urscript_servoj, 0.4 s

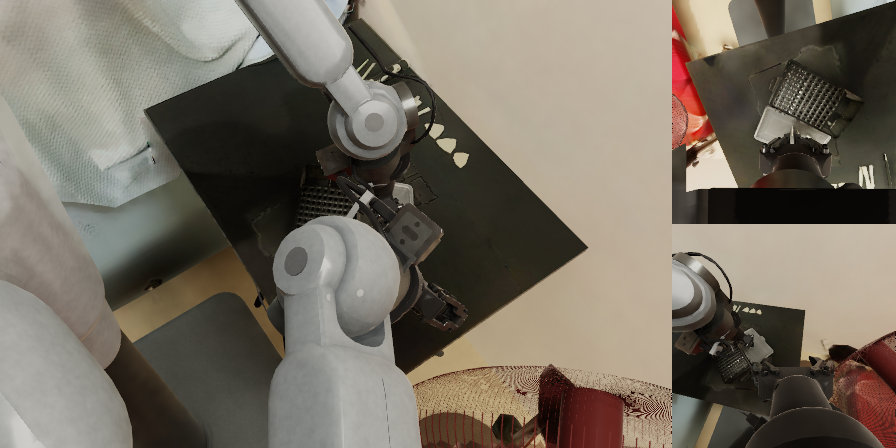R joints -40 20 -10 136 115 -35 66, 407 -205 175, 53 10 -84, 18 -98 -1, 89. L joints 150 86 -79 -80 20 -18 45, 477 -33 25, 13 -1 -99, 22 97 2, 11. Camera 123 -398 850, 30 42 -86, 82 -57 1
servoj([-0.6975, 0.3482, -0.1705, 2.3800, 2.0028, -0.6166, 1.1436]) # right
rq_move(0) # right
servoj([2.6173, 1.4939, -1.3872, -1.4010, 0.3479, -0.3112, 0.7921]) # left
rq_move(225) # left

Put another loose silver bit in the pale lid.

servoj([2.5983, 1.3890, -1.4753, -1.4464, 0.1920, -0.2442, 0.8930]) # left
rq_move(226) # left
